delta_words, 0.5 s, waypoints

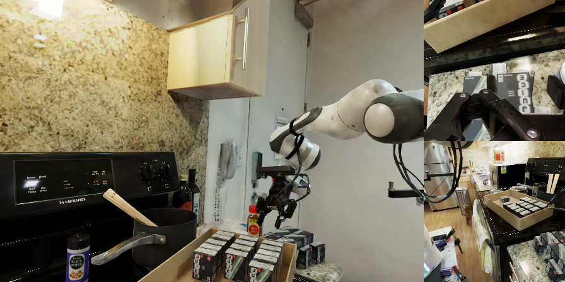R 197 264 840, -42 72 -56, -69 15 71, 64. Camera 325, 0 0 100, 100 -5 0

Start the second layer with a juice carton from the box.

R left 89 up 81 near 106 tipaway 24 ccw 10 tipright 21 close 1
